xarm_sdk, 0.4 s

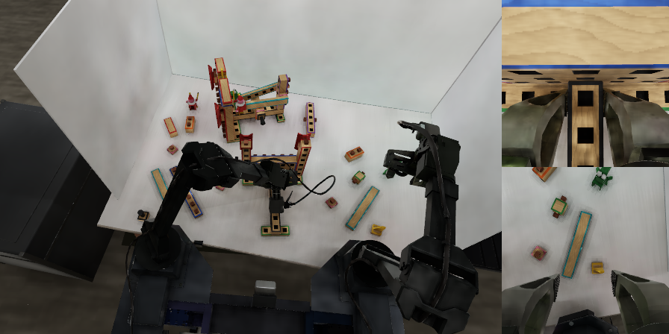R 218 -362 266, 18 -7 -98, -30 -95 1, 55. L 317 -20 40, 49 4 -87, 8 -100 0, 31. Camera -197 31 996, 50 3 -87, 7 -100 1
right.set_servo_cartesian([218.4, -362.3, 266.0, 179.2, -11.4, -17.2])
right.set_gripper_position(689)
left.set_servo_cartesian([316.8, -20.4, 40.3, 179.8, -29.6, 4.9])
left.set_gripper_position(394)

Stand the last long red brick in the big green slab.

right.set_servo_cartesian([218.6, -362.3, 266.0, 179.3, -11.3, -17.3])
right.set_gripper_position(698)
left.set_servo_cartesian([329.7, -5.0, 42.5, 180.0, -29.6, 5.5])
left.set_gripper_position(0)
